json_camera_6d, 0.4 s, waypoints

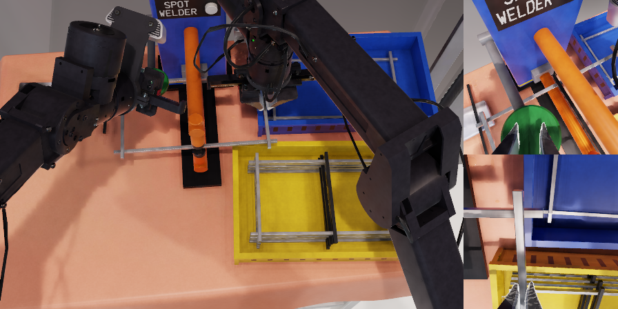R 51 -75 854, 1 43 91, 100 -7 3, 5. L -120 -107 790, 27 -30 92, 92 35 -16, 16. Camera 868, 1 -41 -91
{"right": {"position": [0.051, -0.075, 0.854], "rotation": [-0.076, -0.902, 0.424, 0.997, -0.071, 0.028], "gripper": 0.005}, "left": {"position": [-0.120, -0.107, 0.790], "rotation": [0.271, -0.888, -0.370, 0.923, 0.349, -0.160], "gripper": 0.016}}

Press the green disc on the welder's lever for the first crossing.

{"right": {"position": [0.050, -0.074, 0.858], "rotation": [-0.078, -0.906, 0.417, 0.997, -0.072, 0.030], "gripper": 0.000}, "left": {"position": [-0.120, -0.107, 0.790], "rotation": [0.271, -0.888, -0.371, 0.922, 0.350, -0.163], "gripper": 0.015}}
